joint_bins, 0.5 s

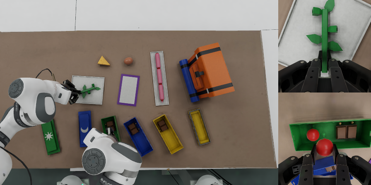R joints 27 19 32 -110 -12 126 -33, 311 126 88, -2 3 -100, 99 17 -2, 35. L joints -2 11 -7 -129 -20 144 81, 557 337 30, 7 -22 -97, -94 -35 1, 11. Camera 450 -11 870, 12 1 -99, -1 -100 -1

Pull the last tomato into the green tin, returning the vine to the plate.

127 128 129 128 129 128 127 0 130 128 127 129 127 126 131 0
